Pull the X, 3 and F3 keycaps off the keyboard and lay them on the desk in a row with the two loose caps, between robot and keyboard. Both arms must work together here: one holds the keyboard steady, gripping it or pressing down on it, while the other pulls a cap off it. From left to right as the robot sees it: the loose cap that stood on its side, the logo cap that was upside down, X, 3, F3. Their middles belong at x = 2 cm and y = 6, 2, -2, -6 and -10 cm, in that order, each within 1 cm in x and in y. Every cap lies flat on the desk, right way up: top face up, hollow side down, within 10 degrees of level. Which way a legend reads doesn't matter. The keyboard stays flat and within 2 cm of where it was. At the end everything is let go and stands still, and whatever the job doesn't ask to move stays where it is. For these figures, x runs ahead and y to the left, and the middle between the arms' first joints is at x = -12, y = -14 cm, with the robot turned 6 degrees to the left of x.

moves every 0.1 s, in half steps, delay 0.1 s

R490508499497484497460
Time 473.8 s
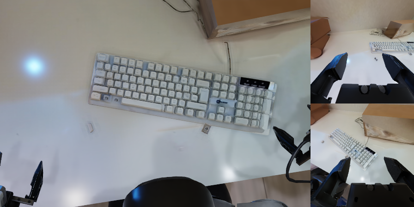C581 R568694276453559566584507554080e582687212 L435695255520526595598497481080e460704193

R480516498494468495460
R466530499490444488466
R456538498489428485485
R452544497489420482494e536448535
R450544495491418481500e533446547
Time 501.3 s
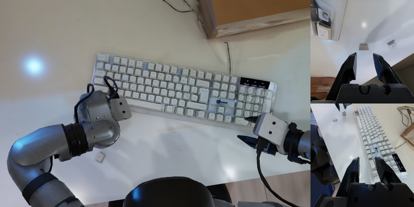C581 R548715272430565529538499593036e591651228 L460731272475596487535496406036e445676255

L503492511507498501500
L503492511507498501500
L503494511507498501500
L502494507
L502496504
hold
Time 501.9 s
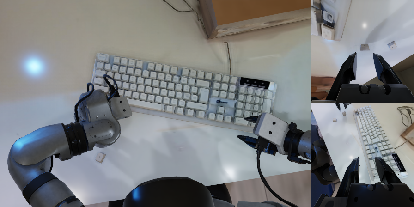C581 R548715272430565529538499593036e591651228 L460730273475596488536497407036e445676255

hold
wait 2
L503514500500498500500
L506528500
L504532498
L501526501
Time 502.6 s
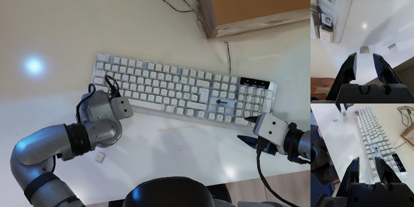C581 R548715272430565529538499593036e591651228 L461733273476596488537498407036e446678255

L500516503
L500508500
L500504500
L500504497
L500504497
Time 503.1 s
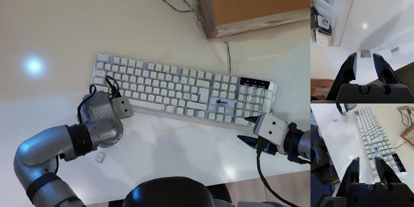C581 R548715272430565529538499593036e591651228 L461735273475596488537498407036e446680254

L500504497
hold
hold
hold
hold
L500500500500498500473
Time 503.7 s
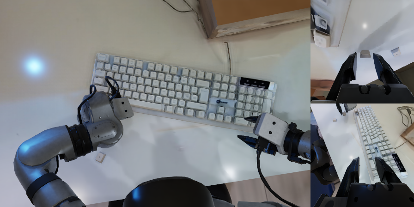C581 R548715272430565529538499593036e591651228 L461736273475596488537498407036e446680254

L501500499500498500473
L501500499500498500486
L500500500500500500490
L500500500500500500490
L500500500500500500490
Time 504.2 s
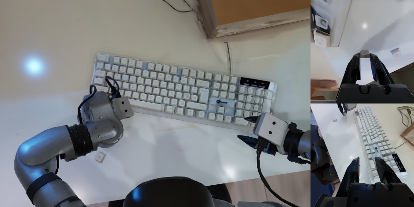C581 R548715272430565529538499593036e591651228 L461736273475596488538498407021e446680254

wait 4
L501486499500500497490
L500470497501500496490
L498462490508502480490
L498462482514502464490
L502456477523504445490
L509446481531508433490e431500370
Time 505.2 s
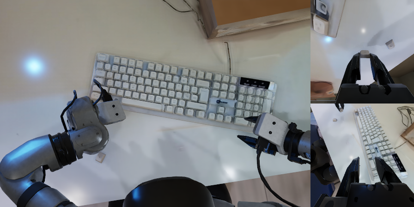C581 R548715272430565529538499593036e591651228 L459731270485598490539496408021e440678249

L511448485536508425490e446496351
L515450492539510422490
L515458498543510420490
L505462507549506423490
L497478503547504424490
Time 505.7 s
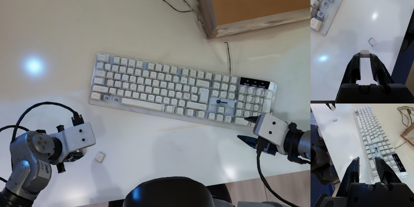C581 R548715272430565529538499593036e591651228 L459727259543590507535491407021e431681214

L493490496543502426490
L491504483532504435490
L493514475524504441490
L495526479515504460490e513526515
L499534483509504476490e504514520
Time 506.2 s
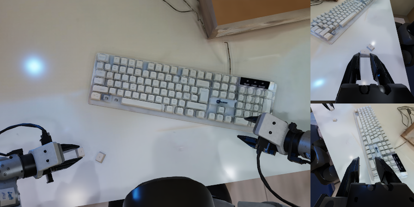C581 R548715272430565529538499593036e591651228 L458729258580554527533498406021e438692204

L502522486502502489490
L502508491501500493490
L503498494
L503498497e487482502
L503496497e485480502
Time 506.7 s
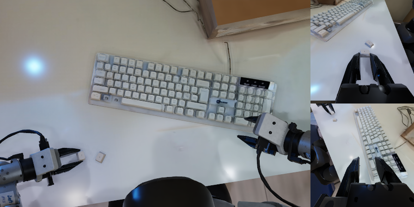C581 R548715272430565529538499593036e591651228 L457733256584548526531498405021e439694207

L503496497
L503504500
L499512499
L499518499
L498520496e494494513
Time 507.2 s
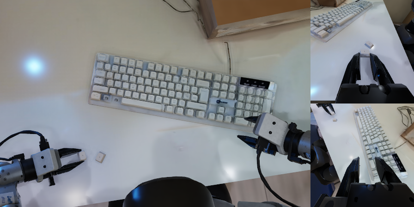C581 R548715272430565529538499593036e591651228 L458734256585546527532498405021e437693208

L498518496e491490513
L498514496
L499508499
L496506496
L497506494
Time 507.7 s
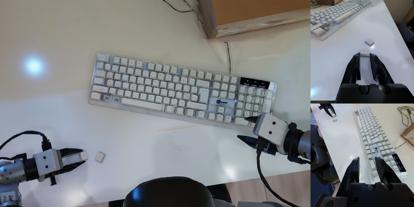C581 R548715272430565529538499593036e591651228 L458736256585546526530499405021e437693210

L497504494
L497504494
L497506494
L497504494
L497504494
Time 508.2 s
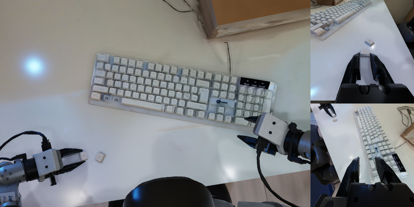C581 R548715272430565529538499593036e591651228 L458736256585546527530499405021e437693210

L498504496
L498504496
L498504496
L500502497
hold
R479502514500500500463 L499500499500500500514
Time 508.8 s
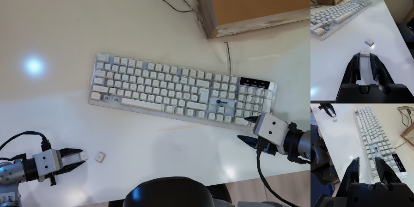C581 R548715272430565529538499593036e591652229 L458736256585546527530499405021e437692210

R460506529499500499463 L497498503500500500512
R431512546496502496479 L497496503500500500507
R420524552491506495500 L497494506
R410550540478506491500 L499478507500498500500
R415564534474502481500 L500464508500496500500
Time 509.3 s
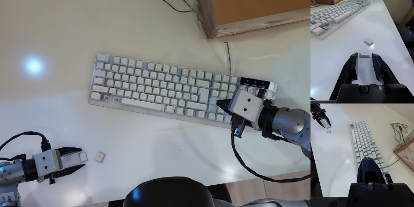C581 R534711285427560534537492592000e591659237 L458736256585546525530498404031e437692210

R420556543479502478500 L515448538502482504500e471440482
R425548553485502481500 L528436574506468508500e471430487
R444540547491502483500 L549444607501448514500
R461532540495504487500 L564456629495432514500
R483530528498504490500 L566466641491424519500
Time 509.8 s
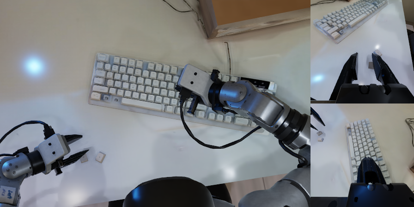C581 R511720296432569525536502593000e578680257 L461729267571556542553496415031e432682209

R491526519503502494500 L566478636484424518500
R499514513 L565494621474424517500
R496498510 L563504609467426516500
R496492507 L552508588465436514500e616572652
R495492506 L535504578469444513500e619536625
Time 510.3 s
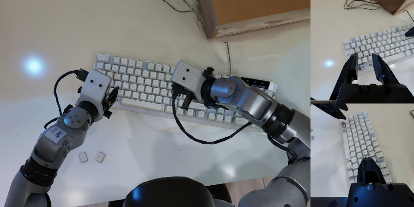C581 R510725298435572525538502593000e574683260 L477724300530569566592497460031e440693233

R495492506 L513504555482460508500
R496492504 L500506538493476505500
R497494503 L500500521501488501500
R499496501 L508484521507496498500
R499496501 L509476519510500498500
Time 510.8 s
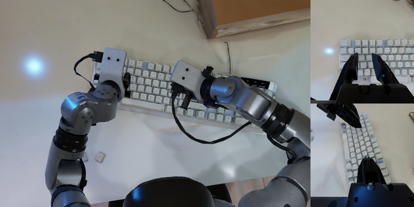C581 R510725299435571526538501593000e574683260 L480729307512580558598498482031e454698246

L509474519510500498500
L509472519510500498500
L509472519511500497500
L509480514508500497500
L506486508506500497500
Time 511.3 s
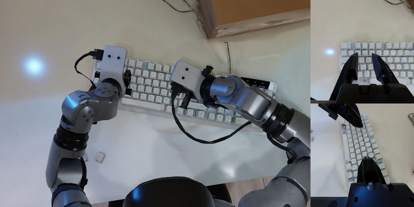C581 R509724299435571526537500593000e574683260 L481728309512579560598499483031e455697247

L503490506
L503494503
hold
hold
hold
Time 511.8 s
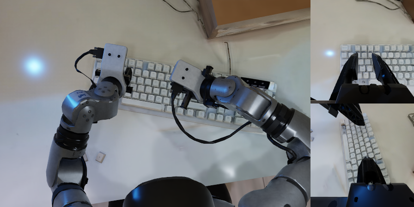C581 R509724299435571526537500593000e573683260 L481726310512578562598498483031e455697247

R497512497 L500512497500500500482
R496524496 L498524496500500500482
R495532493 L498524496500500503491
R500536492 L497518497
R502532491 L497510497
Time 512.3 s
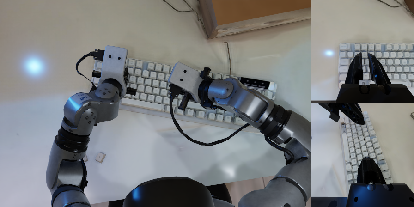C581 R508727298434571526537500593000e573684259 L481728310512577562599498483014e455698246

R504530493 L497508497
R505528494 L497508497
R505528494 L497508497
R508526491 L497506497
R509526490494502495500 L497506497
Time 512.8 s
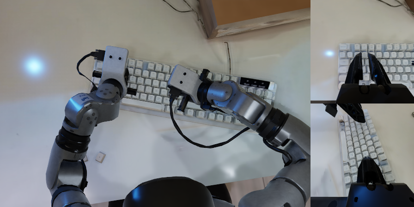C581 R508730299433568528537498593000e573686258 L481729310512577562599499483014e455698246

R511526488493502493500 L497504497
R512526487493502493500 L499504499
R512526487493502493500
R512526487493502493500
R511522488493500493500
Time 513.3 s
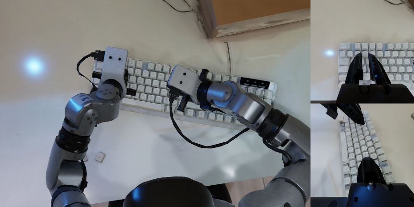C581 R507730299432568528537498593000e572687258 L481730309511578562599499483014e454698246

R511522488493500493500
R511522488493502493500
R511522488493502493500
R511522488493502493500
R511522488493502493500
R511522488493502493500
R511522488493500493500
R511522488493502493500
R511522488493502493500
R511522488493502493500 L501502499
R511522488493502493500 L501506499
R511522488493502493500 L500510497
R511522488493500493500 L500510497
R511522488491502495500 L500510497
R511522488491502495500 L500512497
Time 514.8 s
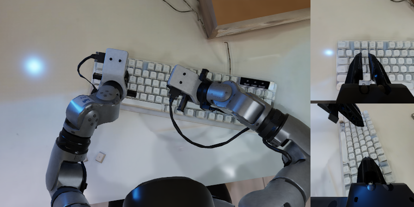C581 R507730299432568528537498593000e572687258 L481731309512578562599499483014e454699245

R511522488493502493500 L500508497
R511522488493500493500 L498506496
R511522488493500493500 L498508496
R511522488493502493500 L498506496
R511522488494502495500 L498506496
R511522488493502493500 L498506496
R511522488493502493500 L498506496
R511522488493502493500 L498506496
R511522488493502493500 L498506496
R511522488493502493500 L498506496
R511522488493502493500 L498506496
R511522488493502493500 L498506496
R511522488493502493500 L498506496
R511522488493502493500 L498506496497502500492
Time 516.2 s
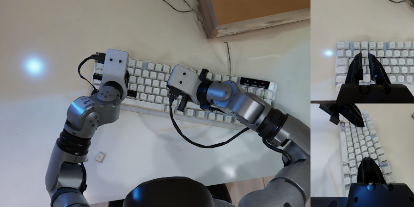C581 R507730299432568528537498593000e572687258 L481732309512577563599499483013e454699245

R511522488493502493500 L498506496497502500492
R511522488493502493500 L498506496497502500494
R511522488493502493500 L498506496497500500494
R511522488493502493500 L498504496497500500494
R511522488491502495500 L500504497
